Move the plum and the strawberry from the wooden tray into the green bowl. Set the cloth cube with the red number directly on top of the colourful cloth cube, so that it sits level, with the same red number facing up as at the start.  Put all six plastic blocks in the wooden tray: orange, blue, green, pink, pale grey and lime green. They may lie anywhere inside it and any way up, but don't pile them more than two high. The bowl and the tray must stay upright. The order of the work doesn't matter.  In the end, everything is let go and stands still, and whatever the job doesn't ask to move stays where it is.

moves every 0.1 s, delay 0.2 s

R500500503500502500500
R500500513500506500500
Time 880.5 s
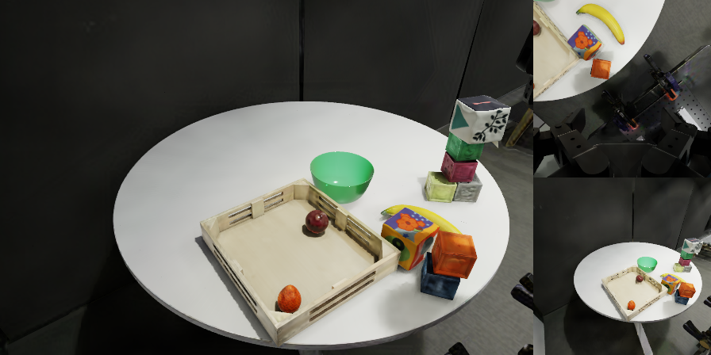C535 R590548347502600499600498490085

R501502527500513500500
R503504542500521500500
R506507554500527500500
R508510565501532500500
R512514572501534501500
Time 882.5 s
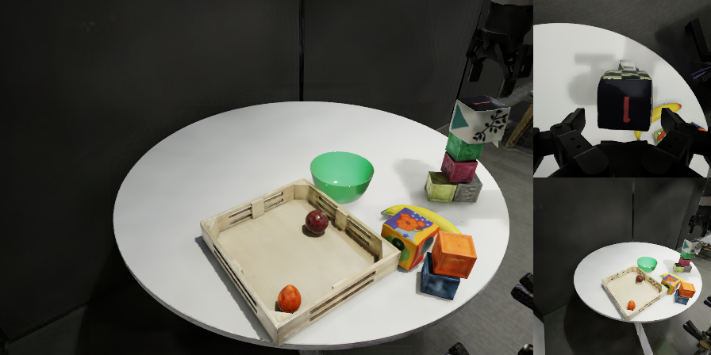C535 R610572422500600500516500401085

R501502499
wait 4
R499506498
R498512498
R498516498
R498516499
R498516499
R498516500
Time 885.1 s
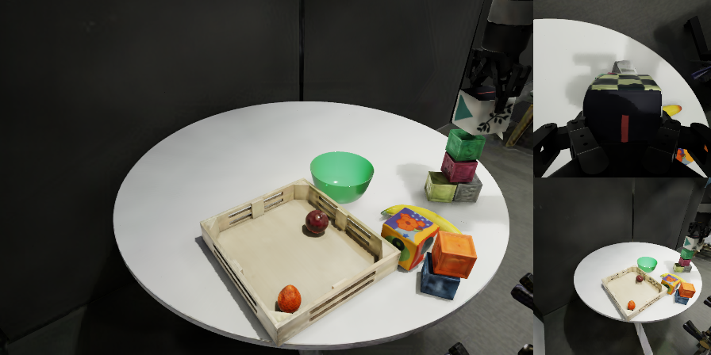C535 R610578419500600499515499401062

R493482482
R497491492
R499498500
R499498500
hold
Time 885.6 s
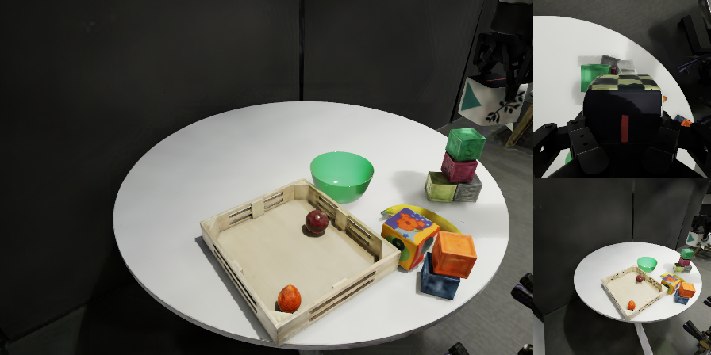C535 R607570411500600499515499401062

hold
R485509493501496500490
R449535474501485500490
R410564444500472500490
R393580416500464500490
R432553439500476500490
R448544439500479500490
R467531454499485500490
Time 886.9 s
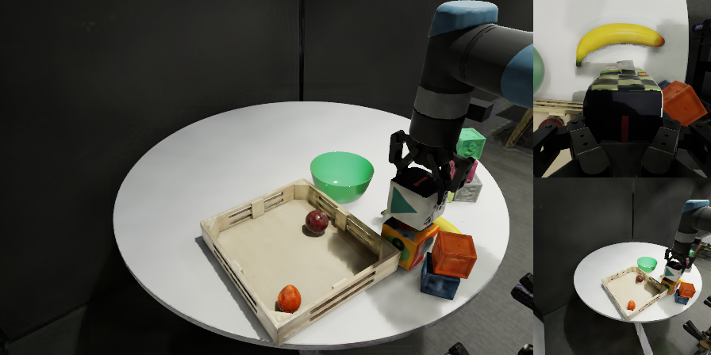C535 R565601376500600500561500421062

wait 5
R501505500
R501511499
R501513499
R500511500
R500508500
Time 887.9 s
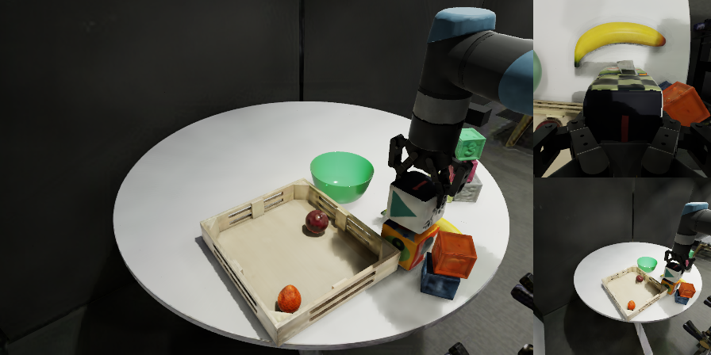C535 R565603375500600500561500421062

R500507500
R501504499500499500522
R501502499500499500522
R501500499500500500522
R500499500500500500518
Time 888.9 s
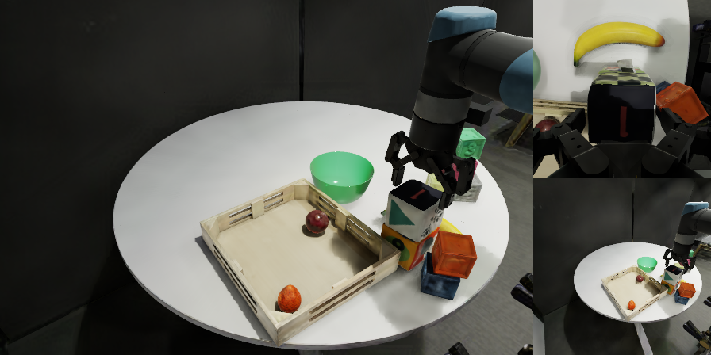C535 R565601375500600499562500422084

R493487497500500500490
R499498500
R499498501
hold
hold
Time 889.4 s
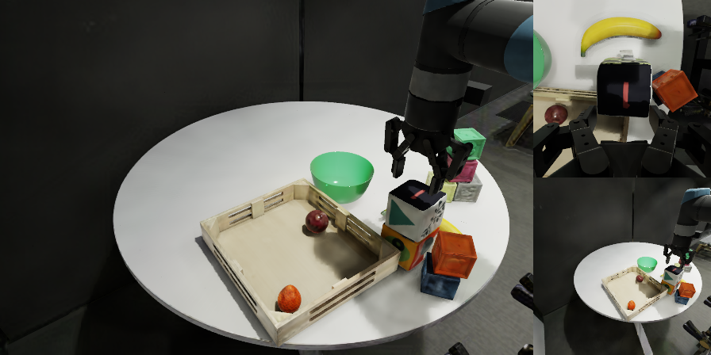C535 R561593373500600499562500422060

R487504498500494500500
R454517490500479500500
R412535475500459500500
R382552454500444500500
R376562434500440500500
R394561427500447500500
R430545442500463500500
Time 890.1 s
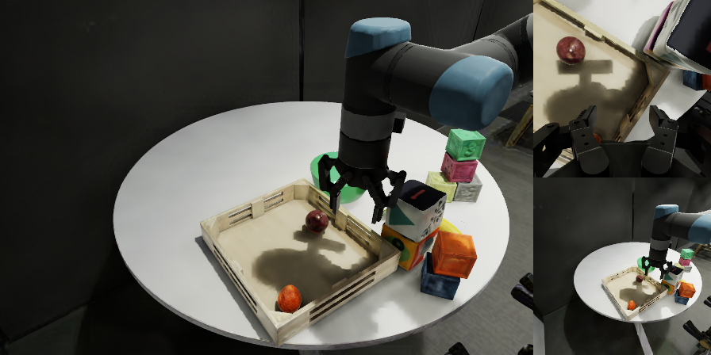C535 R535603366500600500589500454060

R469522471500483500500
R492506493500495500500
hold
hold
hold
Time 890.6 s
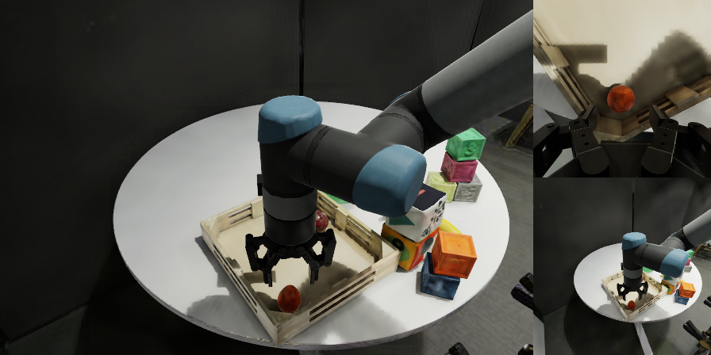C535 R505620345500600500600500504060

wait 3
R499506500
R498512501
R498516501
R499516500
R500516499
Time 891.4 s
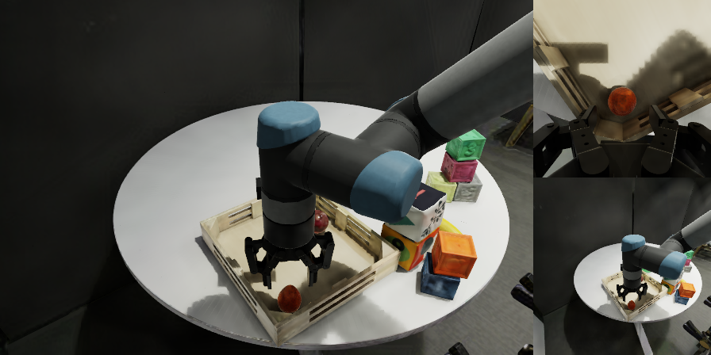C535 R505623345500600500600500505060

R501517499
R501518498
R501518498
R501516498
R501512498
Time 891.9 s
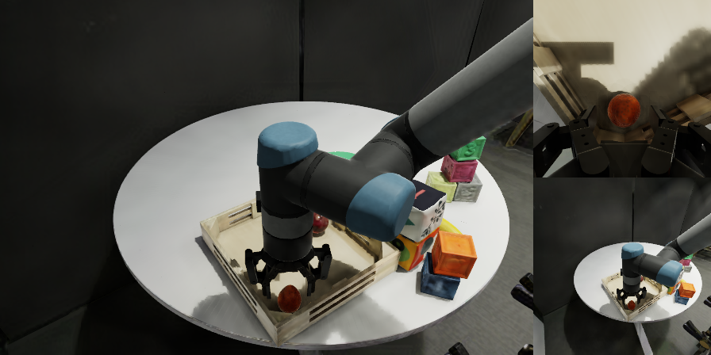C535 R504629346500600500600500505060

R502508498
R502505498500501500460
R502503498500501500460
R502502498500500500460
R502501498499500499460
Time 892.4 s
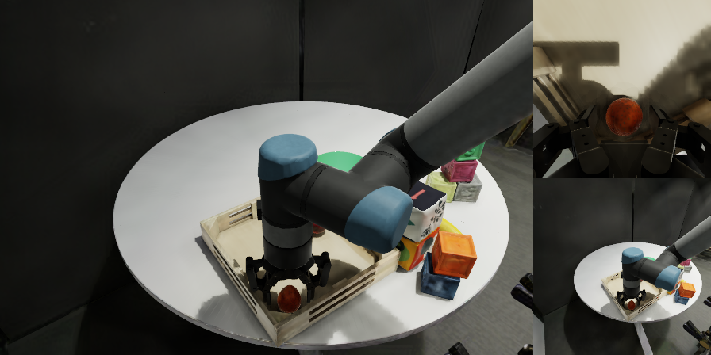C535 R504633346499600500600501504052

R502501498499500499461
R502501498499500499461
R503488501500500500461
R504475505
R510461519
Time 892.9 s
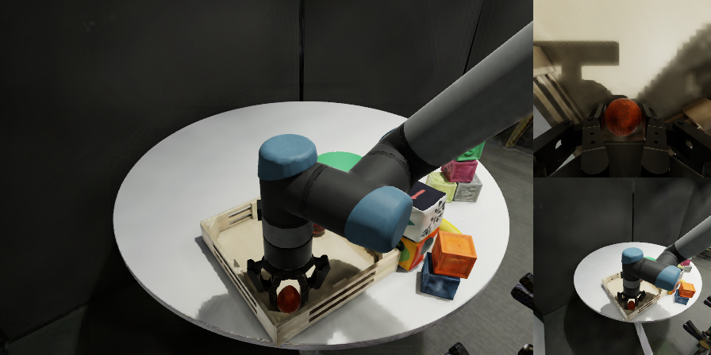C535 R504633345500600500600500504038

R515457532
R520455542
R520457544
R521458546
R521459547
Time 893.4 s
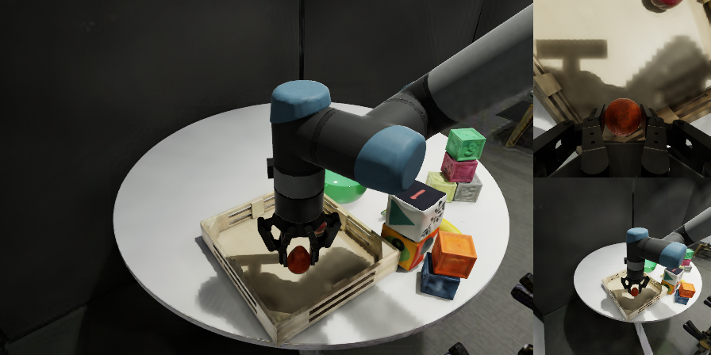C535 R510617357500600499600500504038

R521460548
R521460548
R513473531
R506486513
R500497500
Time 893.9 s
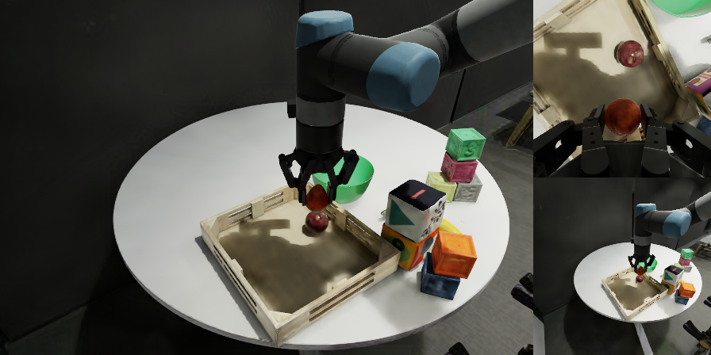C535 R520600377500600499600500504038

R500497500
R500497500
R500497500
R500498500
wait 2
R502501506500503500490
R506506522500510500490
R512515544501521499490
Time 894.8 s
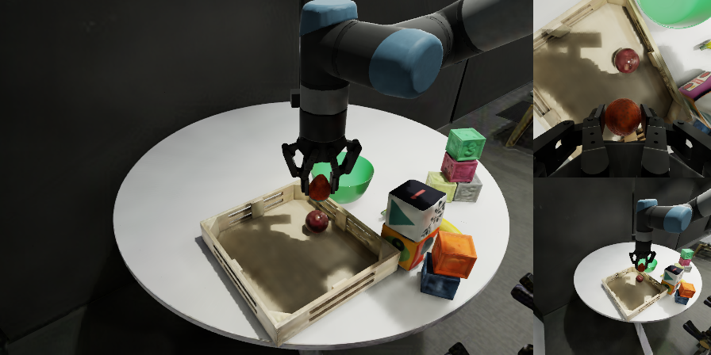C535 R521598379500600500600500504038

R520524564502530499490
R528530576502537499490
R535534581502539499490
R539535578502539499490
R540535569502536499490
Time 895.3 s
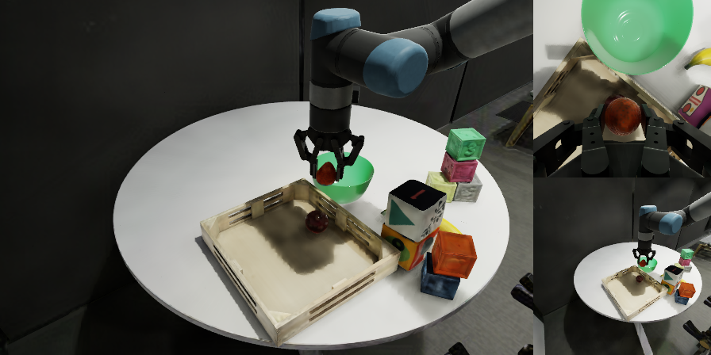C535 R527605399501600502596500471038

R535529554501529499490
R524521535500518499490
R512511516500508500490
R504505504
R501503500
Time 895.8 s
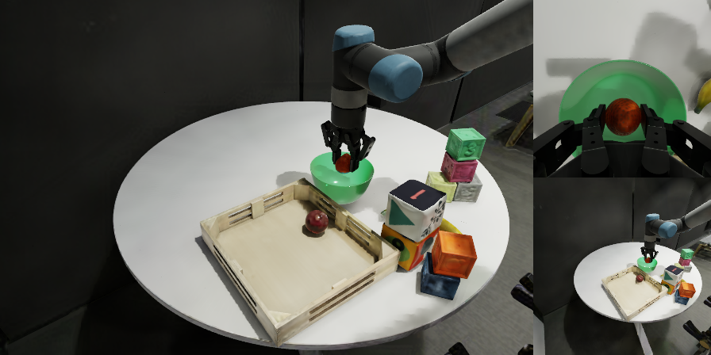C535 R543618428503600503568500427038

R501502500
R501502500
R501502500
R501502500
R500502500
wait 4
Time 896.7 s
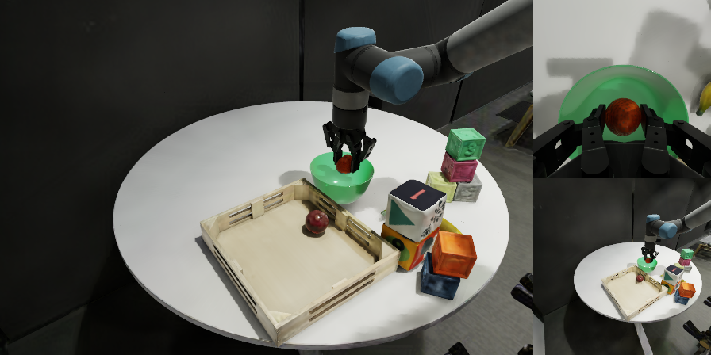C535 R544619429503600503567500426038

R500506500
R501511500
R501516500
R501517500
R501517500
R501517500
R502517500
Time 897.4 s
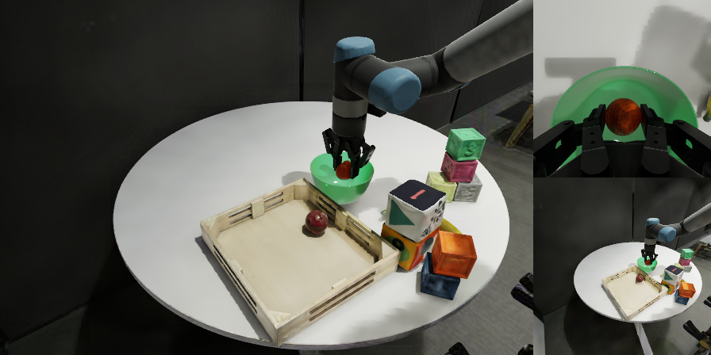C535 R544624429503600503567500426038

R502518500
R502515499
R501511499
R501507499
R501505499500500499514
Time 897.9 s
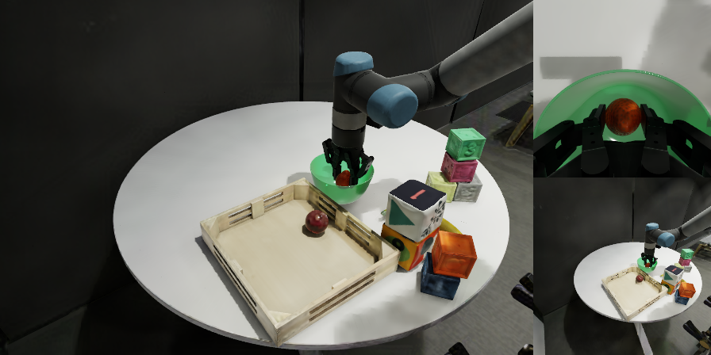C535 R544631429503600503567500426038

R501502499500500499511
R501501499500500500511
R500500499500500500509
R499486499
R499471499
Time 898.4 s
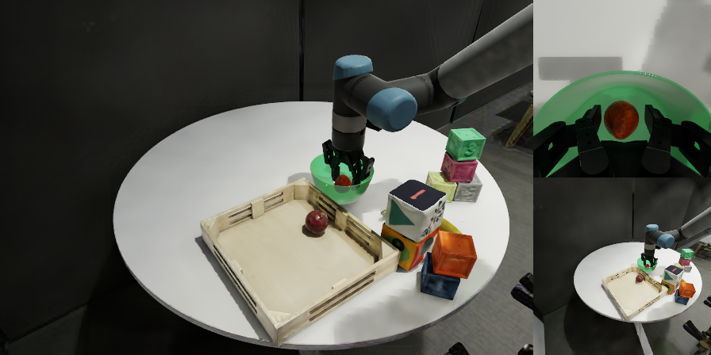C535 R545632429504600503567500426050

R494455493
R489449487
R482450476500499501524
R479455469500499501524
R484473477500500501524
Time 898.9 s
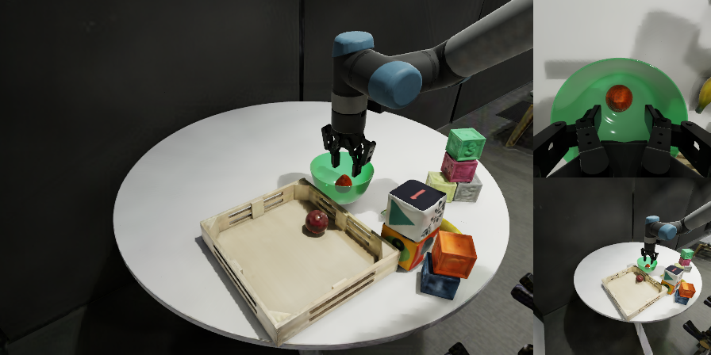C535 R543618426504600503567499426050

R493487490501500500512
R499497499
R499497499
R498497499
R498497499
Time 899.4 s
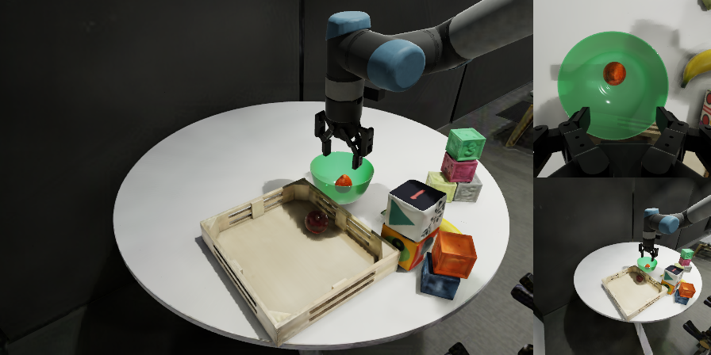C535 R538610419504600503568500426074

R499498499
hold
hold
R481512474499495501500
R451533424497485503500
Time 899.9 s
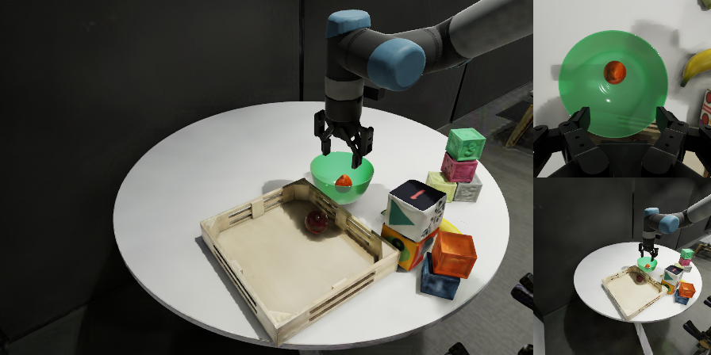C535 R538609419504600503568500426074

R442541403496482504500
R464525436497488502500
R490507481499496501500
hold
hold
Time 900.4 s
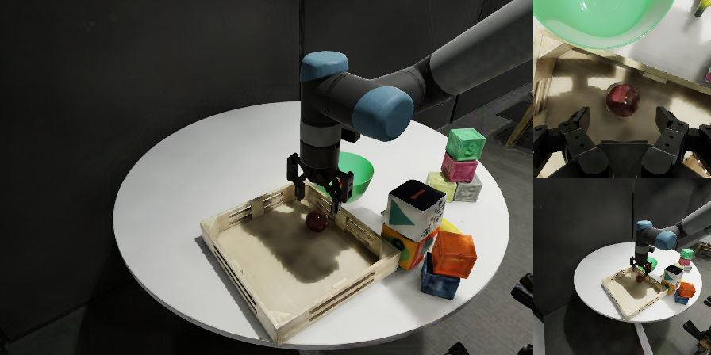C535 R522620393500600500579500439074

hold
hold
R501506501
R502511501
R502516501
R502518500
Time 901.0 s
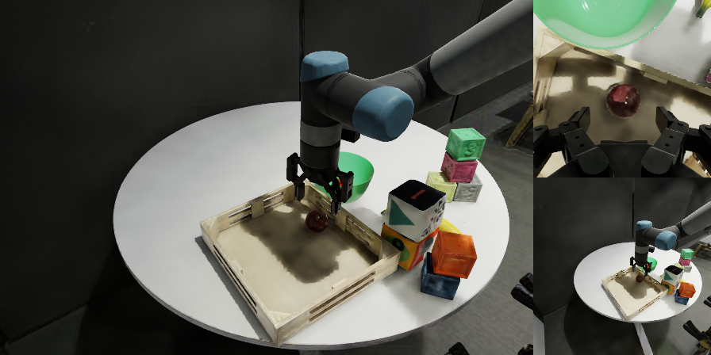C535 R522621393499600500580500439074

R501519500
R501520500
R501520500
R502521499
R502518499
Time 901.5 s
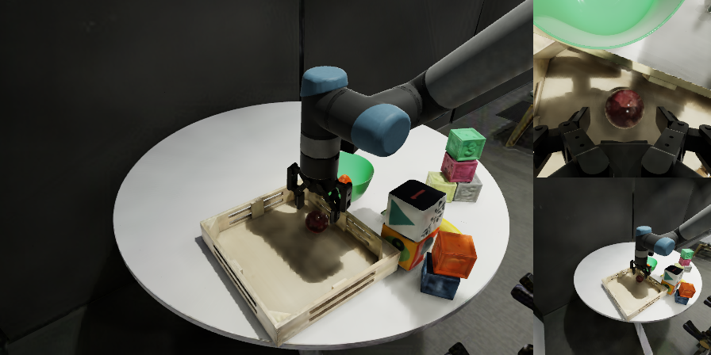C535 R522627393499600500580501439074

R502514499
R502510499
R502507499500500499460
R502505499500500499460
R501504499499500499460
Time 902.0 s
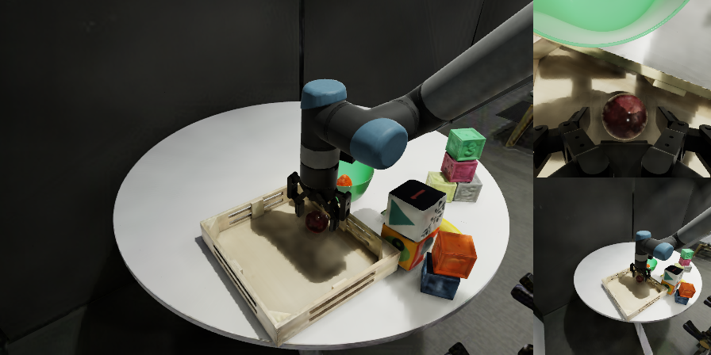C535 R522632393499600500580501439074

R501504499499500500460
R501504499499500500460
R501503499500500500460
R501489499499500500460
R501475500
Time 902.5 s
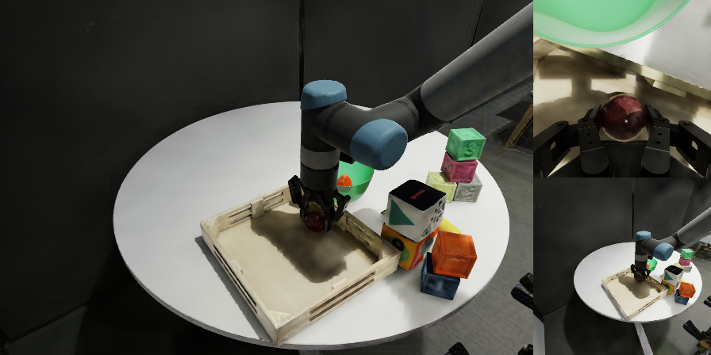C535 R522633393499600500580501440047

R502459502
R503453506
R505450512
R507451516
R510455524
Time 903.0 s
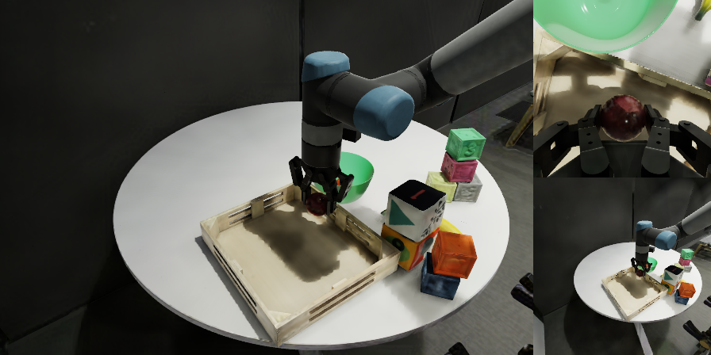C535 R523618394500600499580500440047

R513458530
R509475522
R504488510
hold
hold
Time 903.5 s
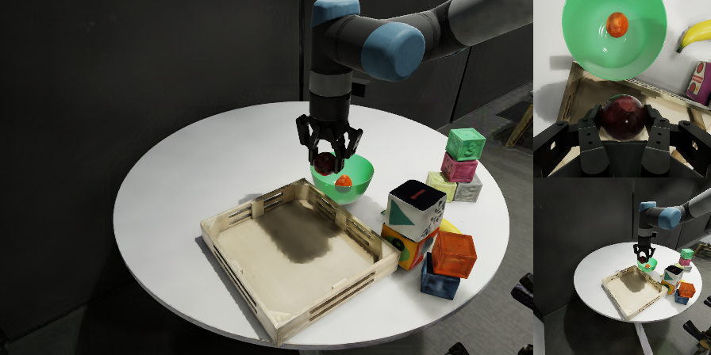C535 R527602403500600499580500440047

hold
R505510514498507503490
R518536542492520509490
R532558565486532514490
R533555560487530514490
R519530532493517507490
R506510509498505502490
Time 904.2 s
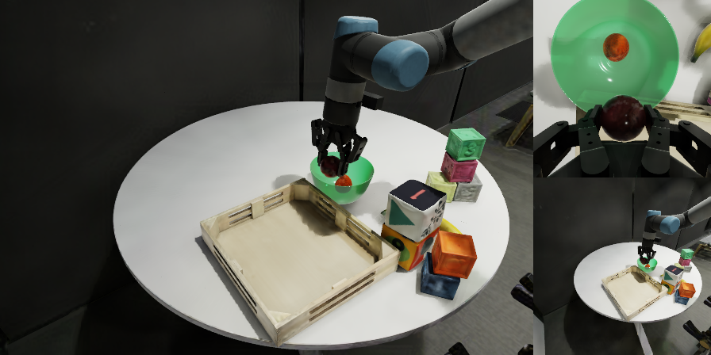C535 R534614418486599490562501421047

R500503501
R500503500
R500503500
R500503500
R500503500
hold
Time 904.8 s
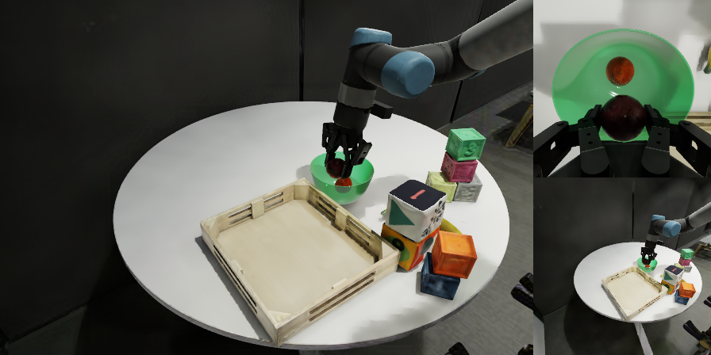C535 R537619423481598488554500416047

hold
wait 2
R498505498498500504490
R496510496495500508490
R495514496496500507490
R496516496498500503490
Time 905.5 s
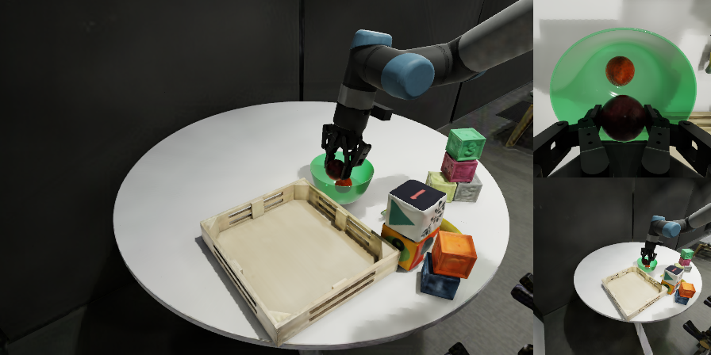C535 R537619423480597488554500416047

R496516497
R496517496
R496517495
R496513496
R497509496
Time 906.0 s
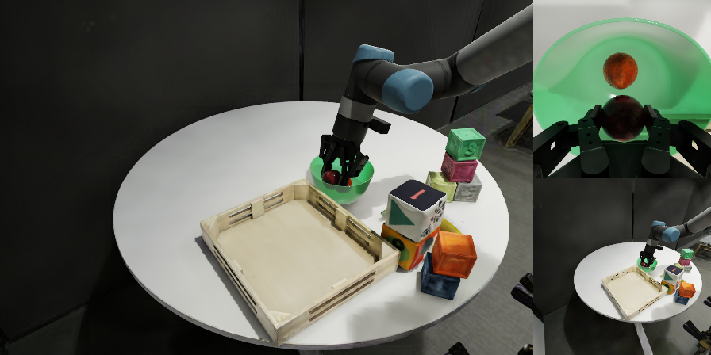C535 R535627422474595484553501416047

R497507497
R498504497500500500514
R498502497500500500511
R499500498500499500511
R499500498500499500509
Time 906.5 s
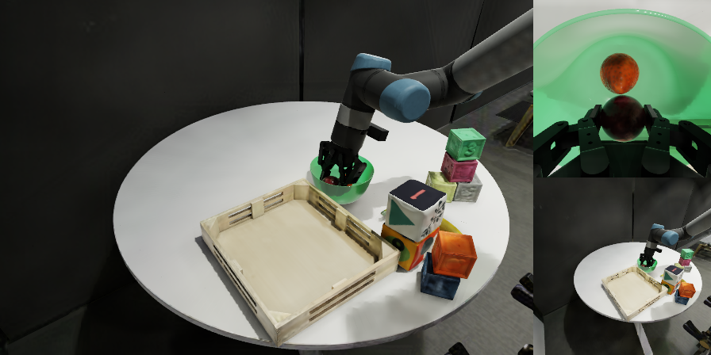C535 R534630421474595484553500415047

R502486501
R506473503
R516460505
R524457506
R533458506
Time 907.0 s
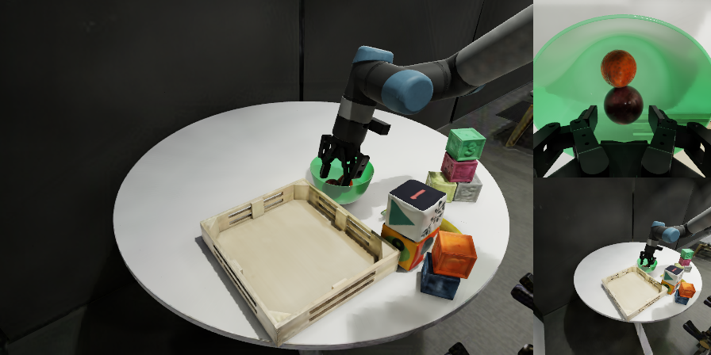C535 R536625422475595484554500416058

R538461506
R542465504500500500520
R543466504500500500520
R528478502500500500520
R513489501501500500507
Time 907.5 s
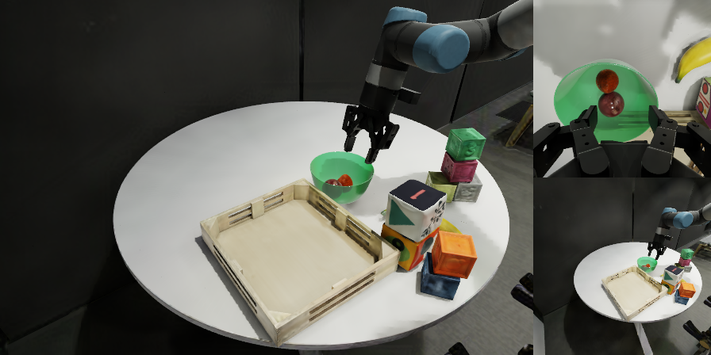C535 R551608424474595484554500416064

R502498499
R501498499
R501498500
R501497500
R501498500
